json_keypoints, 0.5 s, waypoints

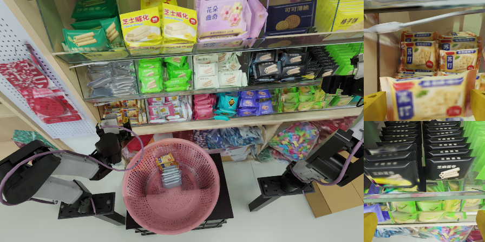R 272 -571 302, 84 -1 -55, -1 -100 -1, 94. L 299 277 136, 99 9 -10, 9 -100 -3, 76. Camera -193 26 846, 54 -3 -84, -9 -100 -2
{"right": {"points": [171.9, -570.7, 368.0, 273.0, -514.2, 302.7, 271.5, -628.6, 301.5]}, "left": {"points": [180.0, 266.5, 148.6, 303.1, 229.6, 134.4, 294.6, 325.3, 137.7]}}

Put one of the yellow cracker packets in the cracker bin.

{"right": {"points": [171.9, -570.7, 368.1, 273.0, -514.1, 302.8, 271.5, -628.5, 301.7]}, "left": {"points": [239.8, 264.9, 141.9, 363.5, 229.5, 140.9, 355.0, 322.1, 139.5]}}
